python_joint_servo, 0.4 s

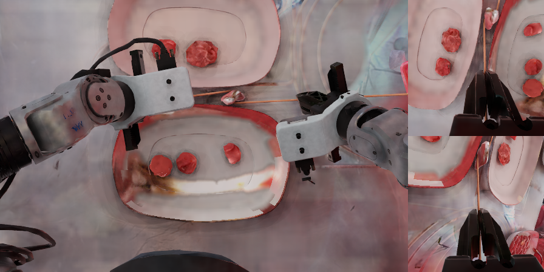R joints -107 -73 128 -17 25 2 6, 286 -129 72, 38 42 -82, 82 26 51, 2. L joints -86 63 -83 -14 -59 41 -21, 282 59 66, 18 -46 -87, -98 -20 -9, 2. Camera 148 -1 851, 11 1 -99, 2 -100 0
right.servo_j([-1.872, -1.277, 2.242, -0.292, 0.439, 0.028, 0.109])
right.gripper.move(0.002)
left.servo_j([-1.504, 1.094, -1.456, -0.238, -1.026, 0.722, -0.358])
left.gripper.move(0.002)

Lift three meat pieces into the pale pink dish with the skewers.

right.servo_j([-1.854, -1.287, 2.213, -0.301, 0.429, 0.039, 0.125])
right.gripper.move(0.000)
left.servo_j([-1.503, 1.092, -1.454, -0.238, -1.029, 0.726, -0.358])
left.gripper.move(0.000)
